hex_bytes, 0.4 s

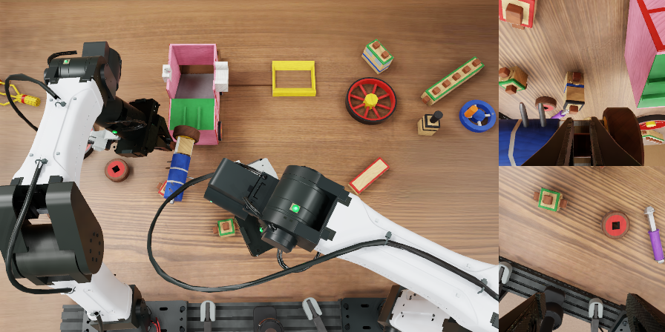R 29 680 128, -7 99 12, 90 1 43, 55. L -163 757 298, 50 86 -7, 15 -1 99, 13. Camera 905, -1 95 32, 100 1 0

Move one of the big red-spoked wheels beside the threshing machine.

7F880280780F8097FB6387B997A74E7769B6B29FFF
